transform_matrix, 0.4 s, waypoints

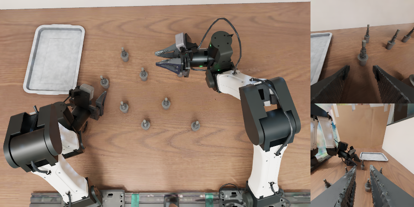R 412 30 190, -1 100 0, 100 1 1, 32. L 367 257 43, 87 -38 -33, -39 -92 2, 48. Camera 24 24 895, 33 3 -94, -1 -100 -3
right matrix: -0.008 1.000 -0.010 0.412 0.002 0.010 1.000 0.030 1.000 0.008 -0.002 0.190; gripper: 0.032
left matrix: 0.308 -0.394 0.866 0.367 -0.114 -0.919 -0.378 0.257 0.945 0.018 -0.328 0.043; gripper: 0.048

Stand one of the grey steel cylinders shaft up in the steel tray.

right matrix: -0.007 0.999 -0.047 0.410 0.002 0.047 0.999 0.035 1.000 0.007 -0.002 0.189; gripper: 0.031
left matrix: 0.274 -0.419 0.865 0.374 -0.126 -0.908 -0.400 0.254 0.953 0.001 -0.302 0.049
